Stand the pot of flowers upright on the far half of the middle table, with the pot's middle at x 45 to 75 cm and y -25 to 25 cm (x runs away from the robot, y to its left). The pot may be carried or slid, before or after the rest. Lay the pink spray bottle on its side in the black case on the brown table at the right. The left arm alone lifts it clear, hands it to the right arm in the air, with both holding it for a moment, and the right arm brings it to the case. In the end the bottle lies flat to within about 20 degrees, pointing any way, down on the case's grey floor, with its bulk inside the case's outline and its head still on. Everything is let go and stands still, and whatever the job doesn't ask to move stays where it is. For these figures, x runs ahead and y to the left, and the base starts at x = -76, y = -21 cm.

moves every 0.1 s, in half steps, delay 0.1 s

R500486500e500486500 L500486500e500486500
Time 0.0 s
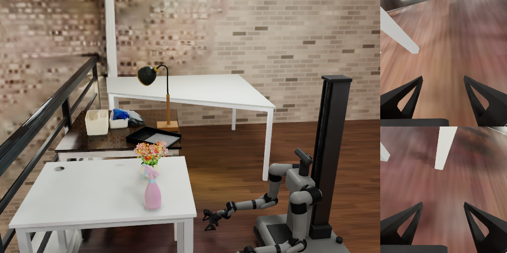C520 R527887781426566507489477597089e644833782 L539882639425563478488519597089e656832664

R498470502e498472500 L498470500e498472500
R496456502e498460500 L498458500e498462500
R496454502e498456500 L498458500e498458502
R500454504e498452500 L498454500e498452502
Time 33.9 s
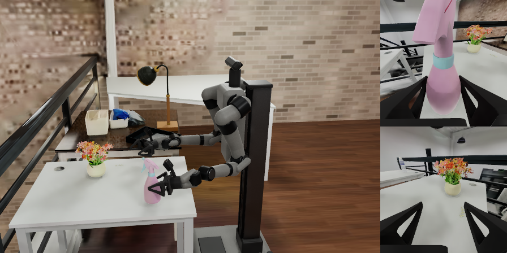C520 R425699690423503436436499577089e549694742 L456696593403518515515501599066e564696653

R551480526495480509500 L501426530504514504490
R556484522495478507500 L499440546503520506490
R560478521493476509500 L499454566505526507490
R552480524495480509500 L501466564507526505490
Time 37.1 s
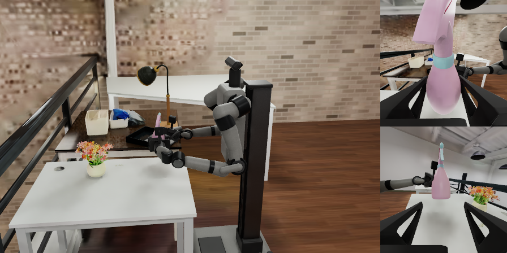C520 R465684709473476407406487531089e567687764 L459672682486481597599498514066e557692632

L502488520506512503490
L502488518504510502490
L504488517504508502490e486488484
L504488517504508504490e486488480
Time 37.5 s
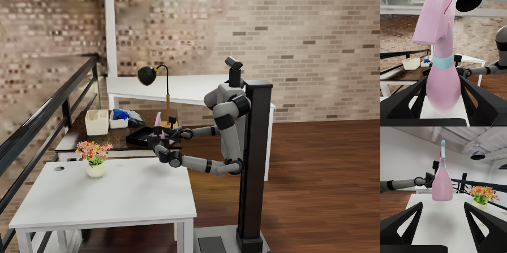C520 R465684709473476407406487531089e567687764 L459671686493479598600499507066e554691632

L501492512502508502490
L499492512504508500490
L501490508504506500490
L504490504
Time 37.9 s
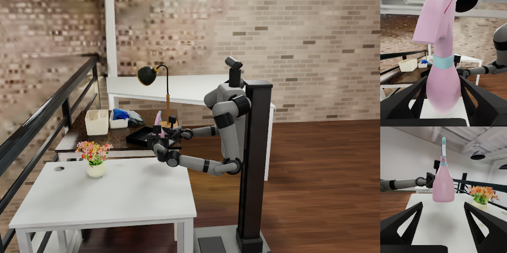C520 R465684709473476407406487531089e567687764 L459671689496479598600500504066e551690629

L504488502e499494492
L504488502e499494492
L502492500
hold
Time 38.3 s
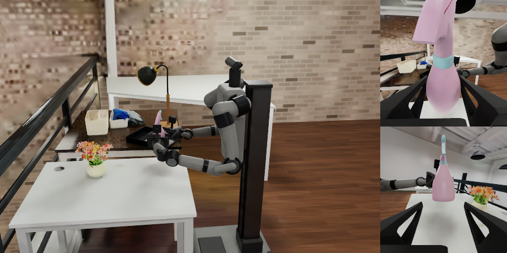C520 R465684709473476407406487531089e567687764 L459670689498478598600501502066e551689629

hold
hold
hold
hold
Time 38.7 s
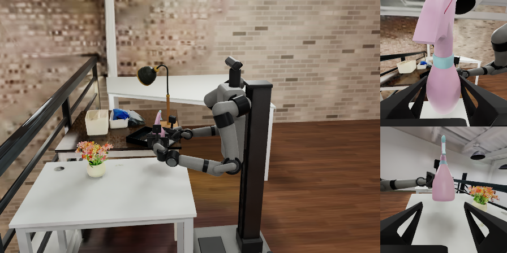C520 R465684709473476407406487531089e567687764 L459670689498478597600500502066e551689629

R494494479
R489488458500502504500
R486484446
R482476448
R487480468
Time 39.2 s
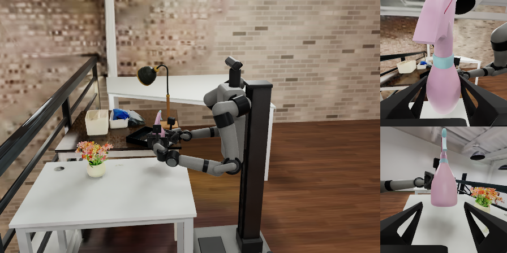C520 R463684702473475407406487531089e565688763 L459670689498478597600500502066e551689628

R489484473
R489488469
R490484467
R492486483
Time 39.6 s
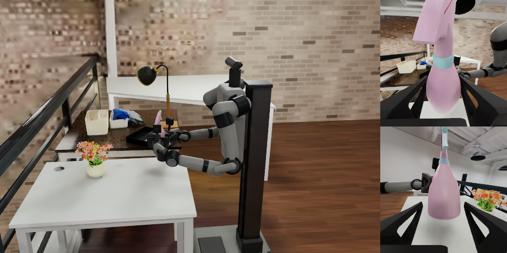C520 R461681695473475407406486531089e562689761 L459670689498478597600500502066e551689628

R494488485
R494490481
R494488481
R494488485
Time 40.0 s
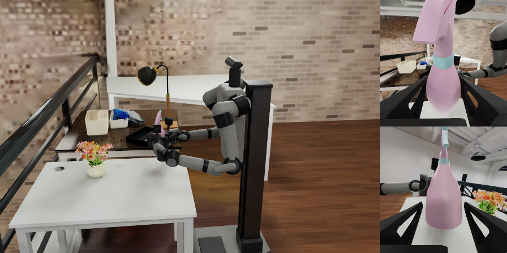C520 R460680691473475407406486532089e560690760 L459670689498478597600500502066e551689628

R494490485
R494490483e488496503
R494490485e488496503
R497494492502498502470
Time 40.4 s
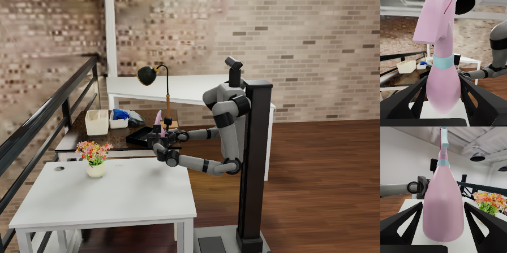C520 R459678688472474408406486532089e559690759 L459670689498478597600500502066e551689628

R498498498502500502470
R500500500500500500483
R500500500500500500487
R500500500502500500487
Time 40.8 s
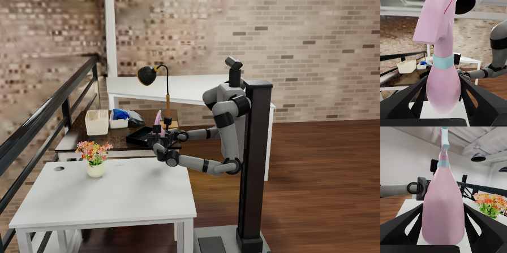C520 R459678688473474407406485531073e558690759 L459670689498478597600500502066e551689628

R500500500502500500487
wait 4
L500498500500500500525
L500498500500500500525
R500494500 L500498500500500500519
R500494502
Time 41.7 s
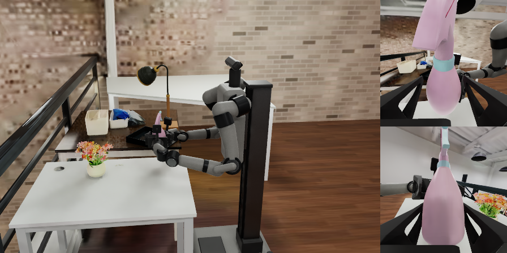C520 R459679688473475407406484531073e558690759 L459670689498478597600500502088e551689628

R500496500
R500496500
R500496502
R500496502
hold
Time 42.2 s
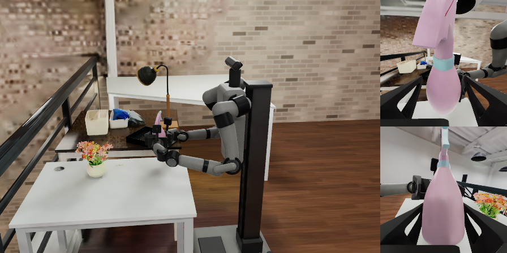C520 R459678688473475407406485531073e558690759 L459670689498478597600500502089e551689628

R507498529500504496490 L501498472
R514498558503508492490 L502498446
R518504570508514487490 L503502436
R521510567508514483490 L504506446e506480460
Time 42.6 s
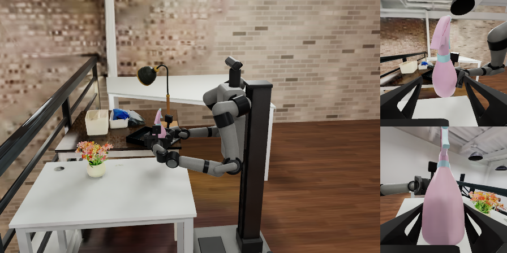C520 R459677696468476408407487536073e563688762 L459669682498477597600501503089e551688626

R517508562506514485490 L504504450e505476456
R509512561508520481490 L501504440
R503512561509524477490e547470526 L502498430
R504508537506516485490e527474525 L501500452
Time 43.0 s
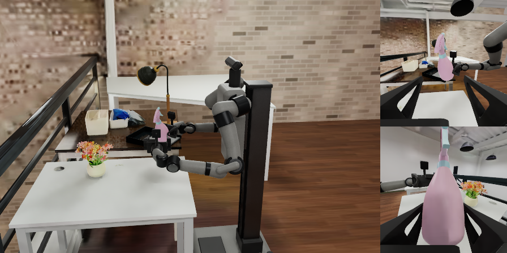C520 R461679709454485413412496547073e573685766 L460670671498477597600500502089e552685619

R504510533508514485490 L501502454e503472458
R501510546510520479490 L505500440e502464450
R500504536508516487490 L502504450
R502506532506516485490 L500500482
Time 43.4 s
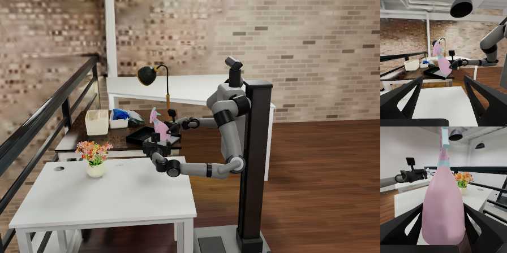C520 R460681719442497419419503558073e579680770 L460670660498477597600500503089e553681613

R498508550508522479490
R500514554515522476490e509412565 Le498462482
R505518545511520475490 Le498444482
R504512557511526473490 L499494494
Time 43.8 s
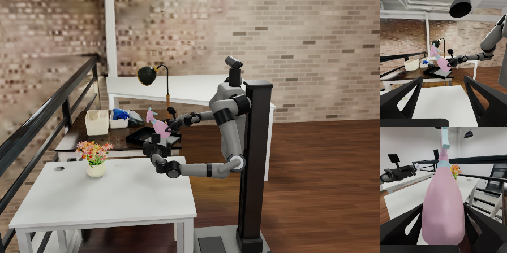C520 R460683729430510429430511571073e580668780 L460671660499477597600500501089e552678611

R497498566511528477490 L498488496
R497496566511528477490 L502494502
R496498568511528477490 L504504504e491440489
R496498568513528477490 L504506502e492450481
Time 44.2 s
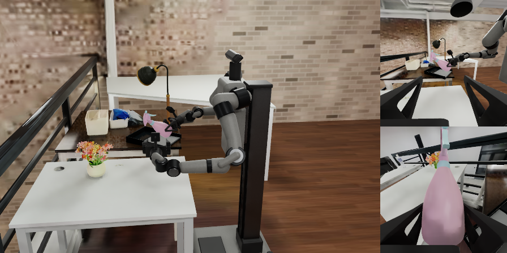C520 R459687741422529445447517583073e584662777 L460669659499477597600501502089e552670611

R497502564511528477490e497474506 L497508492e494464485
R497500562511528477490 L498508496
R497500562513526477490 L504508502
R495502560513524477490 L502510502
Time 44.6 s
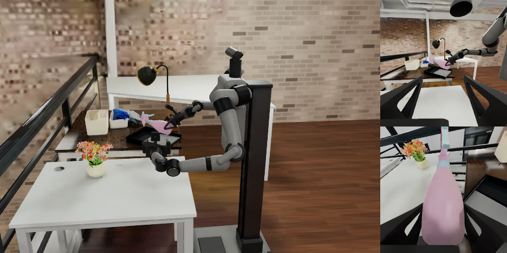C520 R459689755419547464469518593073e583658777 L460669659498478597600501502089e551665609

R491498563512526479490 L500506500e494476481
R491500565512528479490e463526486 Le494474479
R492500570512528479490e456532479 L497498494
R490498567510528479490 L498498496
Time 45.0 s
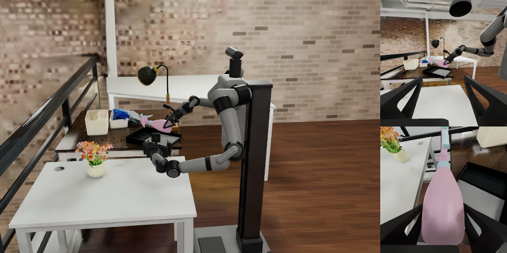C520 R459691766423561481487514598073e579661777 L461670660499478597600500501089e550663607

R490502567510528479490
R491514563508526481490
R493528560508522483490e453530471 Le494478483
R497526546506516487490e460532463 Le492476483
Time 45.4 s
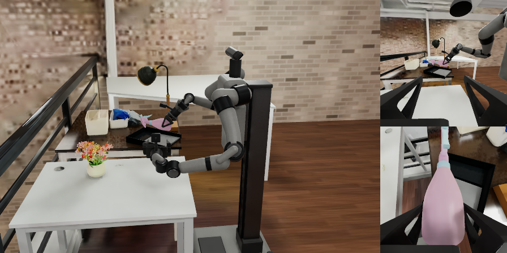C520 R459695781434575502510505599073e568666775 L460670659499477597600500502089e550662606

R494522532503512492490 L498496498
R493522523500508496490 L498494500
R498524522502508496490
R496516520504506496490e486512478
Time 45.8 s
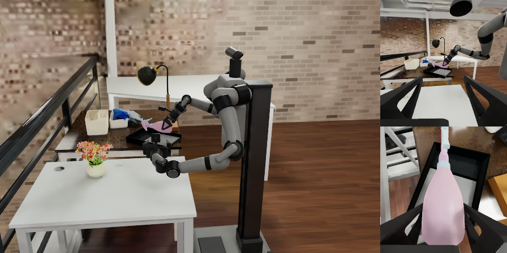C520 R459701787439579508517503599073e564670771 L460670659499478598600500502089e549660605

R494510515e485514474 L500496502e493480487
R495508509500504500490 Le493478487
R497510506500504498490 L498498496
R499510508
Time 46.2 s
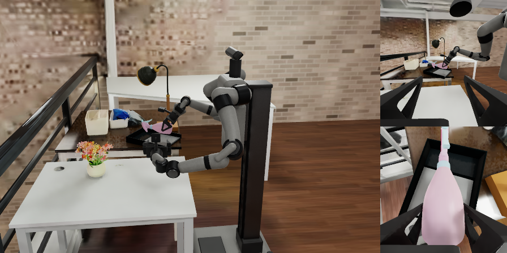C520 R458704790441580511520501598073e562672768 L460670659499478597600500501089e548658603

R498508514502504498490
R499508512e488506485
R495502507e490506485
R496498498 Le497486494
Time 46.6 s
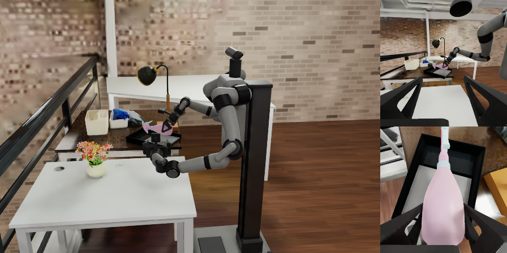C520 R459707793443581514522499598073e562673767 L460670659499478597600500502089e548658603

R496494496 Le497486494
R496496496
R496494498
R496494498
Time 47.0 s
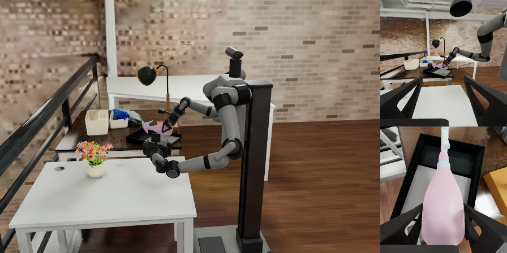C520 R459707793443581514523499597073e561673766 L460670659499478597600500501089e548657602

R498496498
hold
R498496498
hold
